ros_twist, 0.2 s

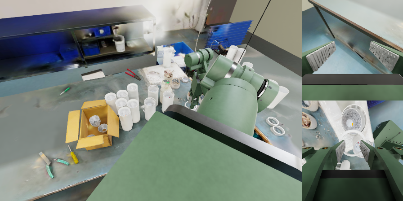R 188 -677 225, 0 0 -100, -50 87 0, 41. L 604 418 106, 72 0 -69, 1 -100 1, 85. Base. Head -58 48. Camera 85 -54 904, 36 -57 -74, -84 -54 0

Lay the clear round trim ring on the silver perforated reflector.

right_twist: {linear: {x: -0.049, y: -0.014, z: -0.004}, angular: {x: 0.00, y: 0.00, z: -0.08}}
right_gripper: {position: 0.056}
left_twist: {linear: {x: 0.000, y: 0.000, z: 0.000}, angular: {x: 0.00, y: 0.00, z: 0.00}}
left_gripper: {position: 0.085}
cmd_vel: {linear: {x: 0.000, y: 0.000}, angular: {z: 0.00}}
head: {pan: 0.00, tilt: 0.00}
